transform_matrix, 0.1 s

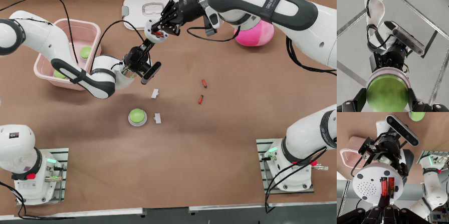R 331 -5 469, -1 81 -59, -100 -2 -1, 0. L 343 5 411, 1 -50 87, 81 -51 -30, 66. Camera -272 -23 1195, 39 -1 -92, -5 -100 -1
right matrix: 0.022 -1.000 -0.009 0.331 -0.590 -0.021 0.807 -0.005 -0.807 -0.012 -0.591 0.469; gripper: 0.000
left matrix: -0.593 0.805 0.011 0.343 -0.701 -0.510 -0.498 0.005 -0.395 -0.303 0.867 0.411; gripper: 0.066

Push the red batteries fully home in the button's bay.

right matrix: 0.022 -1.000 -0.009 0.331 -0.590 -0.021 0.807 -0.002 -0.807 -0.012 -0.591 0.464
left matrix: -0.592 0.806 0.010 0.344 -0.702 -0.510 -0.497 0.005 -0.395 -0.302 0.868 0.411; gripper: 0.026
